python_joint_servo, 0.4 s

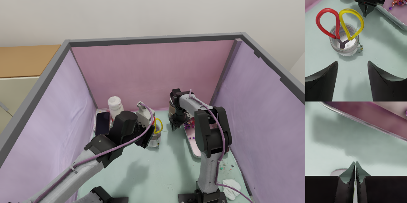R joints 10 112 84 -60 5 70, 350 -135 58, 4 -7 -100, -86 -50 0, 1. L joints -39 57 51 -28 2 1, 239 17 213, 63 -55 -54, -66 -76 1, 50. Camera -109 -3 806, 67 -2 -74, -4 -100 -1
right.servo_j([0.178, 1.961, 1.467, -1.050, 0.083, 1.216])
right.gripper.move(0.001)
left.servo_j([-0.677, 0.993, 0.897, -0.480, 0.032, 0.018])
left.gripper.move(0.050)

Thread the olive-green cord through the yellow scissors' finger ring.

right.servo_j([0.191, 2.000, 1.442, -1.022, 0.034, 1.249])
right.gripper.move(0.000)
left.servo_j([-0.677, 0.993, 0.897, -0.480, 0.034, 0.019])
